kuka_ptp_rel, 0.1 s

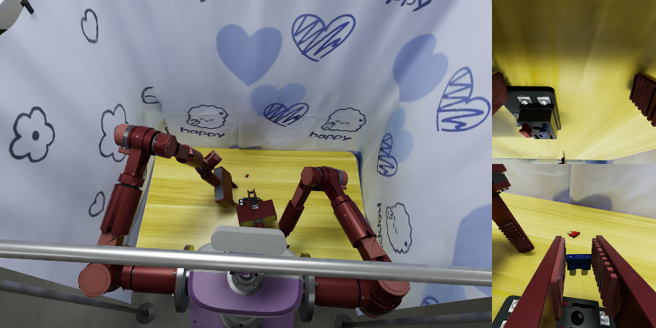R joints -14 109 110 102 6 -103 -29, 433 -5 63, 94 23 -26, 26 -96 10, 18. L joints 158 -101 -100 -88 123 24 -61, 433 69 16, 7 -45 -89, 98 17 -1, 91. Camera -119 4 1270, 50 2 -86, 7 -100 2

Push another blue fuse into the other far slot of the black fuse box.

R: PTP_REL {A1 -1.33, A2 0.05, A3 0.47, A4 -0.51, A5 0.40, A6 -1.52, A7 1.38}
R: GRIP(0.0)
L: GRIP(91.9)
